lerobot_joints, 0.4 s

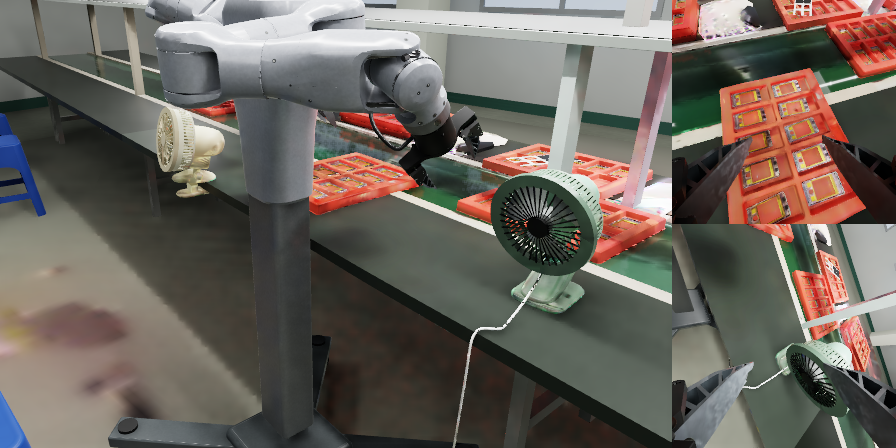R joints 5 89 -5 -132 15 -35 62, 81 -424 283, 68 12 -73, 72 -33 61, 82. L joints 52 12 -27 -132 -99 29 19, 352 284 196, 54 -17 -83, -28 -96 2, 83. Camera -651 -1021 577, 57 72 -40, 78 -62 0
{"right_j1.pos": 5.1, "right_j2.pos": 89.0, "right_j3.pos": -5.2, "right_j4.pos": -132.0, "right_j5.pos": 14.9, "right_j6.pos": -35.0, "right_j7.pos": 62.2, "right_grip.pos": 99, "left_j1.pos": 51.8, "left_j2.pos": 11.6, "left_j3.pos": -27.4, "left_j4.pos": -132.0, "left_j5.pos": -98.7, "left_j6.pos": 29.2, "left_j7.pos": 18.8, "left_grip.pos": 100}

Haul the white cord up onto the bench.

{"right_j1.pos": 3.3, "right_j2.pos": 95.9, "right_j3.pos": -4.4, "right_j4.pos": -133.1, "right_j5.pos": 7.9, "right_j6.pos": -46.9, "right_j7.pos": 65.0, "right_grip.pos": 99, "left_j1.pos": 51.8, "left_j2.pos": 11.6, "left_j3.pos": -27.4, "left_j4.pos": -132.0, "left_j5.pos": -98.7, "left_j6.pos": 29.2, "left_j7.pos": 18.8, "left_grip.pos": 100}
